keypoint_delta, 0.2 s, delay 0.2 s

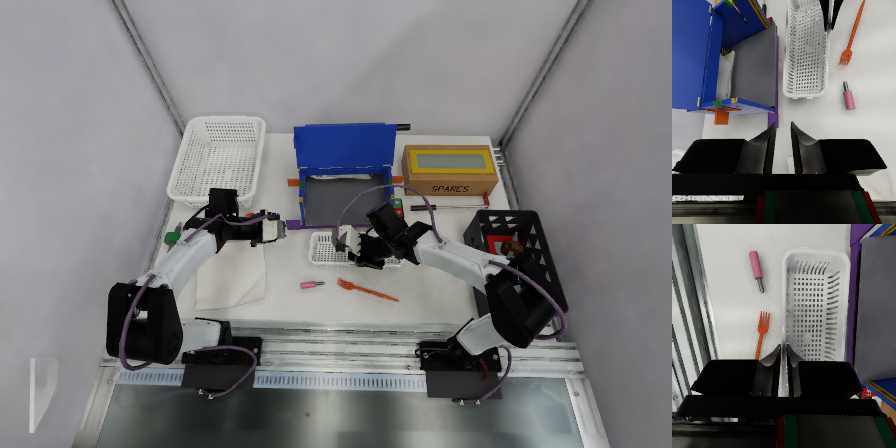R 58 878 397, -63 77 11, 6 -9 99, 7. L -148 823 465, 84 48 25, 4 41 -91, 20. Camera 960, 0 86 51, 100 0 0

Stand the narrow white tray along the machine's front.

R488492522486486493481487479 L500500500501502496500498504
